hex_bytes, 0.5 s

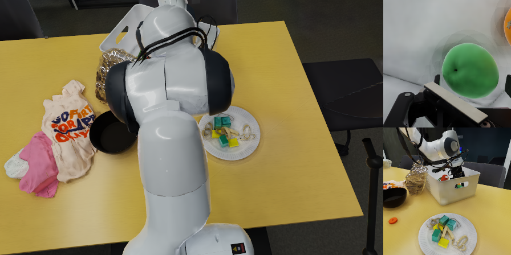R 3 774 727, 21 97 8, -3 -7 100, 83. Camera 820, 0 88 47, 100 0 0

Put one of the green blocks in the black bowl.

7E16082327BC89042C0C9
